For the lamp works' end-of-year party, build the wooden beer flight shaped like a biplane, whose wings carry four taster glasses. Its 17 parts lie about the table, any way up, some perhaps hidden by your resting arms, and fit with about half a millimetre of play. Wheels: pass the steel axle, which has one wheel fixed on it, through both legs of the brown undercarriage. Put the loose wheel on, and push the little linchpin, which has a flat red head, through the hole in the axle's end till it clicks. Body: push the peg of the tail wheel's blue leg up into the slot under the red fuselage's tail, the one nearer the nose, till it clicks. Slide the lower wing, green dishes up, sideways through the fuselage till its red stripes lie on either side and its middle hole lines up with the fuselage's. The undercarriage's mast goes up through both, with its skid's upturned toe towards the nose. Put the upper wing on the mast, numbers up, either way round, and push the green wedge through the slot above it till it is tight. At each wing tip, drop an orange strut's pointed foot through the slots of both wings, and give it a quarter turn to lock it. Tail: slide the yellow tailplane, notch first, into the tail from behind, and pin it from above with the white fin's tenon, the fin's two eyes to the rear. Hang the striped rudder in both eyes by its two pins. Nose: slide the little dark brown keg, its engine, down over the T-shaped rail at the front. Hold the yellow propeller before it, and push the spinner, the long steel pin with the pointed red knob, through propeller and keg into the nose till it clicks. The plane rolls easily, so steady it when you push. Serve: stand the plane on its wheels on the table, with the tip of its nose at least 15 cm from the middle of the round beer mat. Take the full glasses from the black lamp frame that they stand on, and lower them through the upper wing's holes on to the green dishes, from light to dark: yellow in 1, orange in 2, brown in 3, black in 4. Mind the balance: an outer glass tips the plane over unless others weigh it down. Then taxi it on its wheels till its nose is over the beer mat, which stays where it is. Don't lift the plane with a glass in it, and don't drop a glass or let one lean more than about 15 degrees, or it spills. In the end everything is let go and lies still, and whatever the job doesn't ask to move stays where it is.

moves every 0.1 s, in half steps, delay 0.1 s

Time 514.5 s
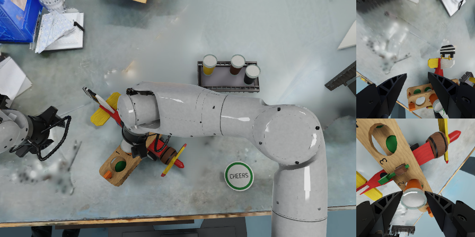C570 R462717309475596491537501407052e550628291 L413702315511596525559474576059e399604227

R502506498
R502506498
R502504498
hold
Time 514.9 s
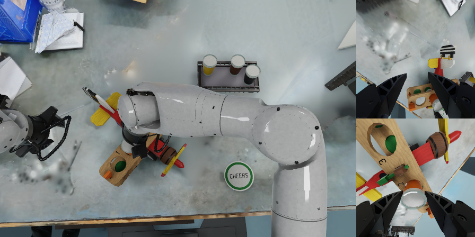C570 R462718309475596491538501407052e550628291 L413702315511596525559474576059e399604227

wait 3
R502504500
R502508500
R502508500500500498490
R502506502
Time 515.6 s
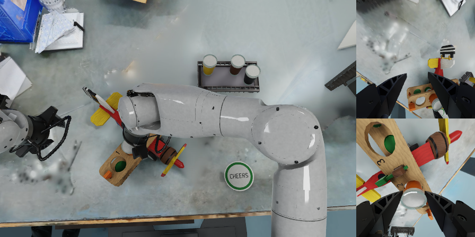C570 R463719309476597491538501407052e550629291 L413702315511596525559474576059e399604227

R500506502
R502508502498500498490
R502508500
R502506500
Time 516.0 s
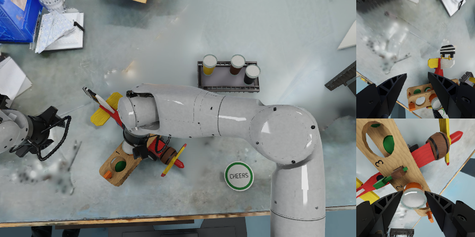C570 R463721309477597490538500408052e549629291 L413702315511596525559474576059e399604227

R500504500
R500504502
R500504502
R500504502
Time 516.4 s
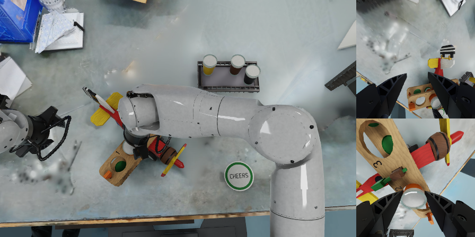C570 R463721309477597490538500408052e549630292 L413702315511596525559474576059e399604227

R500504502
hold
hold
hold
